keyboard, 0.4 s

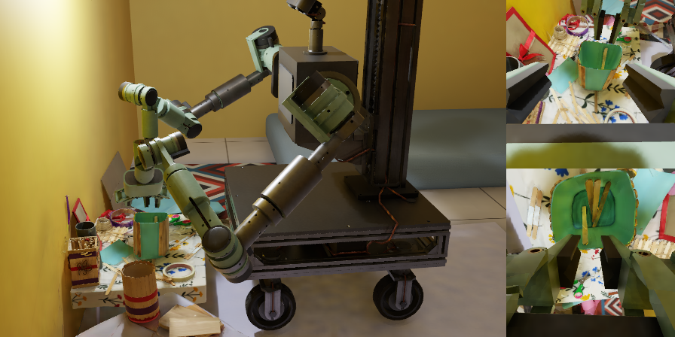R -308 713 1657, -4 100 4, -100 -4 2, 20. L -309 649 1515, -19 65 74, 97 1 25, 68. Base. Head 0 58. Camera 876, 0 34 94, 100 0 0

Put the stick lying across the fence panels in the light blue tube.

R> a34 r5 w42 k8 e29 j7 z2 L> z2
